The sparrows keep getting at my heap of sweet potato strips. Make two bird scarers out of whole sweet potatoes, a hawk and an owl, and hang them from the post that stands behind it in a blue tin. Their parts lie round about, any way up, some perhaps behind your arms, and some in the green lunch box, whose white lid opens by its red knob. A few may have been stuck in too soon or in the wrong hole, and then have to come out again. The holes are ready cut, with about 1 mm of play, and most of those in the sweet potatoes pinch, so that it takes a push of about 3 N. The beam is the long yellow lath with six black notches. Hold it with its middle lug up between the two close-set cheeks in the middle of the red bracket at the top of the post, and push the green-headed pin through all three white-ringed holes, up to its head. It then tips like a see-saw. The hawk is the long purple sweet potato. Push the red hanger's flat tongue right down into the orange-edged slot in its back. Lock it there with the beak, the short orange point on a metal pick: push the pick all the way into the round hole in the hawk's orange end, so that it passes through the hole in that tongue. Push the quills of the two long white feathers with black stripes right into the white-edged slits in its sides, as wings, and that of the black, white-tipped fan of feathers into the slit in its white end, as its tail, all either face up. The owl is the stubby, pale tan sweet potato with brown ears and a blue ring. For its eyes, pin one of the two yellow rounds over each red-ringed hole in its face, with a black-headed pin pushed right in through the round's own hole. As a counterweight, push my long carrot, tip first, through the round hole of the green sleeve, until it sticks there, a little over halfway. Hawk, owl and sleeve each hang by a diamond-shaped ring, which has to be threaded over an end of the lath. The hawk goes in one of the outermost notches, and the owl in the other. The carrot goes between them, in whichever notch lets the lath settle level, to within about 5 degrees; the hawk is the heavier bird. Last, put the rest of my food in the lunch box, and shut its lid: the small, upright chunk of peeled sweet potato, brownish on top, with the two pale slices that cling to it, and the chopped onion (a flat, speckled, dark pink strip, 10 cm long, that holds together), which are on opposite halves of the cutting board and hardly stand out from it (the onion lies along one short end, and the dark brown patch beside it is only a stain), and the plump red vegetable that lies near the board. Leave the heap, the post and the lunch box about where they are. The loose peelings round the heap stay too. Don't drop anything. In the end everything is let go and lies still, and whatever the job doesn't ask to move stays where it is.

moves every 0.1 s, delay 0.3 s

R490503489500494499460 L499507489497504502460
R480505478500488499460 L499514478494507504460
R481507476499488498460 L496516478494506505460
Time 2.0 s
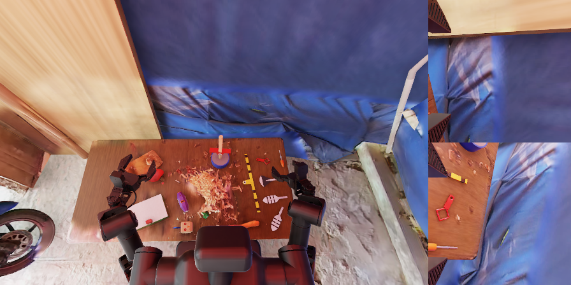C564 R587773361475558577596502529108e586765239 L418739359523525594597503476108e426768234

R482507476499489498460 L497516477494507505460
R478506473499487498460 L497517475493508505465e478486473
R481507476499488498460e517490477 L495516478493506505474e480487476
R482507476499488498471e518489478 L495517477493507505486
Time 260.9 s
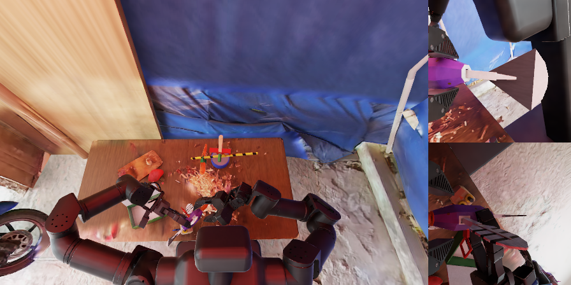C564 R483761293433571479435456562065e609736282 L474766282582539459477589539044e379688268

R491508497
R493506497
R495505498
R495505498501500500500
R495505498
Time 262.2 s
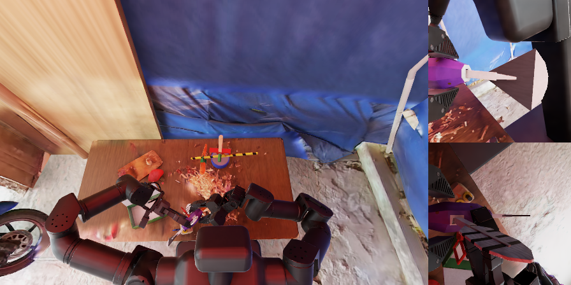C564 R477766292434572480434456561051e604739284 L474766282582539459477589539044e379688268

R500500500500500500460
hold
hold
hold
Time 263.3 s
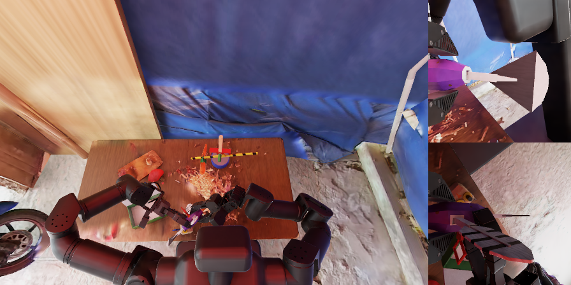C564 R477767292434572480434456561044e604739284 L474766282582539459478589539055e379688268

hold
hold
R513497506504501501490 L490497504500499501500
R527494512508503502490 L481493508499498501500
R526495512507503501490 L483494509
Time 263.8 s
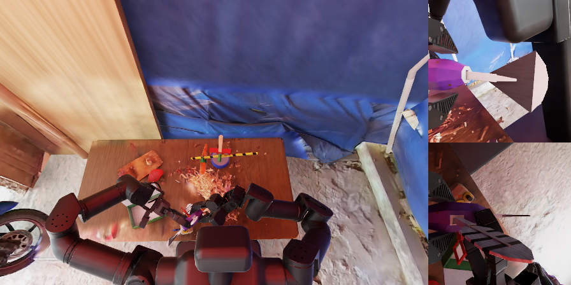C564 R477767292434572480434456561044e605738283 L474766282582539459477589539059e379688268

R526495511507503501490 L490499505498496502461
R529493513508504502490 L493502502496494503461
R526496511506503500490 L494502501497495503469
R526496511507503500490 L495504501496493504487
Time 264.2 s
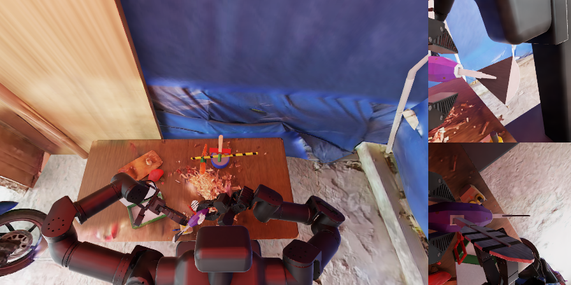C564 R486764295432572489437450559044e614734278 L469764284583540460475589537055e378688265

R529494513509503502490 L495505501494490505500
R526497512507503501490 L495505500495492504500
R526497512506503500490 L495505500495491504500
R529494514508504501490 L494507500493488505500
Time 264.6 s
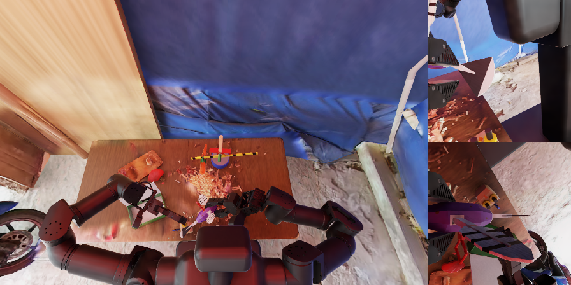C564 R496762299430572499440442555044e624725271 L467765285584542466467590529021e377689263

R525497513507504501490 L495506500494491504500
R525498512507503501490 L495506500494491505500
R529495515508503501490 L495507500493489506500
R527498515506503499490 L495506499494491504500
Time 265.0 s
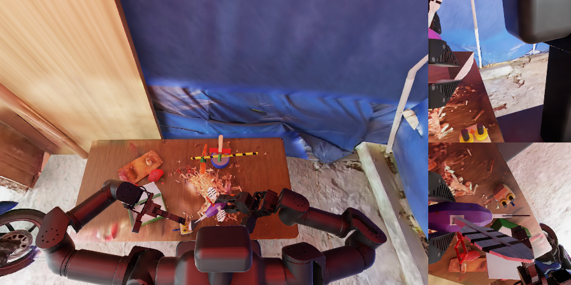C564 R507760304429570510444435552044e634713262 L465768285585546474457589516020e375693257

R526498516507504500490 L495506499494491504500
R528495518509504502490 L495507500493488506500
R526499515506503500490 L496506500494490504500
R526500515506503500490 L496505500494491504500
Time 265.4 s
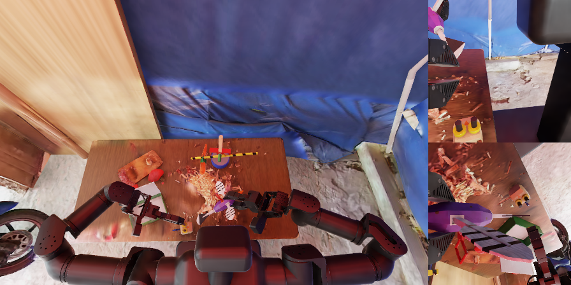C564 R516757309428567520447429547044e638699254 L463770285584550481449586502020e374697252

R528497517509504501490 L495507500493489506500
R526500515506504500490 L496505499495491504500
R525499514506504500490 L497505499495490503500
R528496518509504501490e496472490 L496507500493488505500
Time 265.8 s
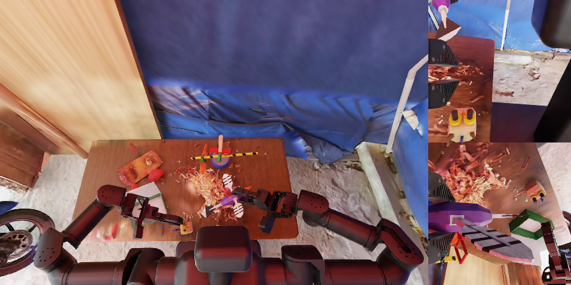C564 R526755315428562531451423540044e639687248 L461773285582556488442581487020e373705243

R526498515507504500490e496477493 L497506498494491504500
R526499515506503500490 L497505498494491504500
R528496518508503502490 L496507499493489506500
R526498517506504501490 L497506497494491504500
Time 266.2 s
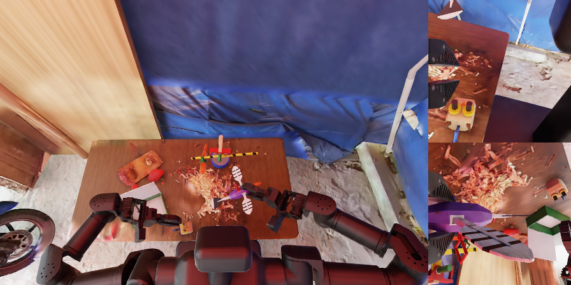C564 R536753321429557541454418533044e639678243 L459775285579561495440575472020e374713233

R525498516506504501490 L497505497494491504500
R527495519509504501490 L495507498492488506500
R525498517507504500490 L498505498494491504500
R524498517507504501490 L498505498494491504500
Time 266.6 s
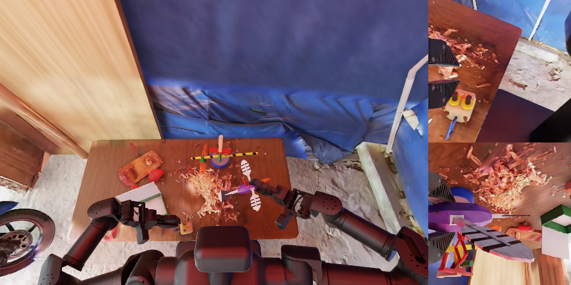C564 R545752327429551549456414527044e638673241 L457778285574567500439567458020e376715225

R527496521509504502490 L495507498493489506500
R524498518507504501490 L497505497494491504500
R523498519507504501490 L497505498494491504500
R525496523509504501490 L495507498493489506500
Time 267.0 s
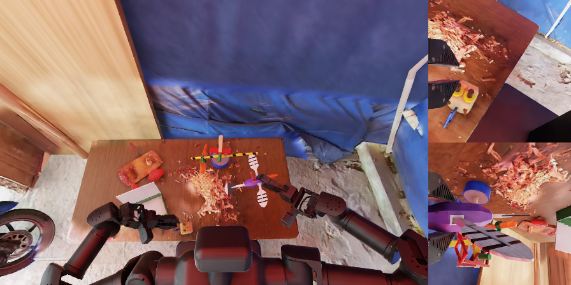C564 R554750333431543558459411518044e637671239 L455780285568573504442558443020e377717219

R522497520507504501490 L497505497494491505500
R520497520507503501490 L497505497494491505500
R523496524509504502490 L495507498492488506500
R519498520507504501490 L497505498494491504500
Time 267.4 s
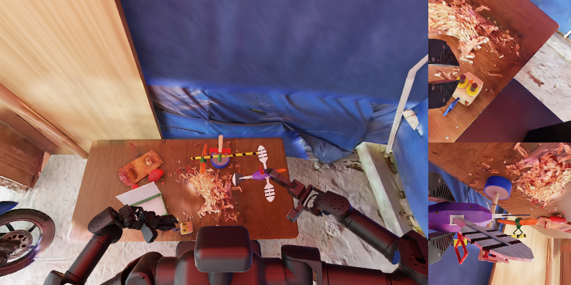C564 R564748341433536565461409510044e638673239 L453783285562578507447548430020e379717213

R513500517505503501490 L497506498494491505500e505505492
R512498520506502502490 L495508498492488507500e505505492
R510499521505502501490 L496507498491486507500
R504500518504502500490 L495508498491486507500
